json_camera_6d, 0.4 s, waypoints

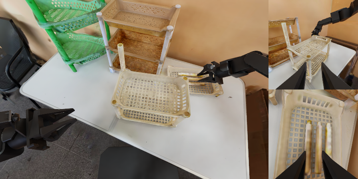R 348 -62 633, -53 19 83, 4 -97 25, 30. L -177 74 334, 90 -36 25, 43 78 -45, 29. Base. Camera 586, 0 -50 -87
{"right": {"position": [0.348, -0.062, 0.633], "rotation": [-0.848, -0.161, -0.505, 0.036, -0.968, 0.249], "gripper": 0.030}, "left": {"position": [-0.177, 0.074, 0.334], "rotation": [0.035, -0.515, -0.857, 0.434, 0.780, -0.451], "gripper": 0.029}, "base": [0.000, 0.000, 0.000]}

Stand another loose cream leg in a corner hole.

{"right": {"position": [0.354, -0.053, 0.647], "rotation": [-0.843, -0.244, -0.479, 0.100, -0.947, 0.306], "gripper": 0.031}, "left": {"position": [-0.177, 0.074, 0.334], "rotation": [0.036, -0.515, -0.857, 0.435, 0.780, -0.450], "gripper": 0.029}, "base": [0.000, 0.000, 0.001]}
